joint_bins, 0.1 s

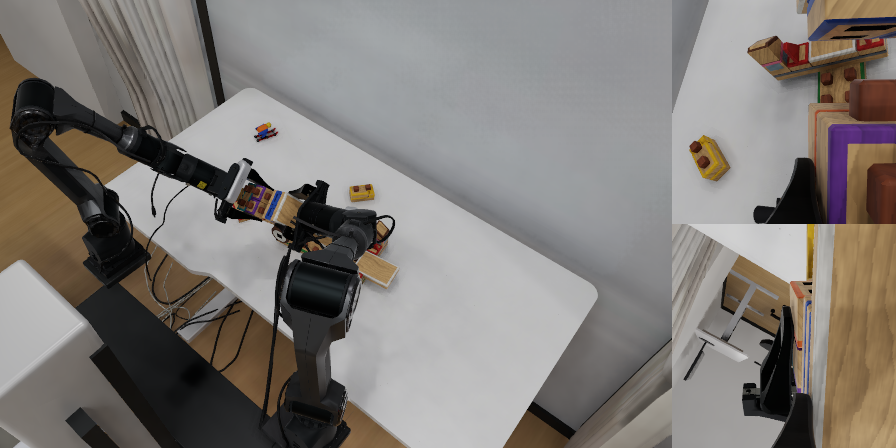R joints 22 89 -49 78 53 31, 241 -6 281, 3 86 -50, -86 -24 -45, 63. L joints -33 75 -24 53 -16 -2, 248 83 225, 50 -63 -59, -85 -22 -49, 63. Camera -242 -561 1182, 46 40 -79, 66 -75 0

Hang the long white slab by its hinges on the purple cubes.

128 128 128 128 128 128 57 128 128 127 133 128 123 57
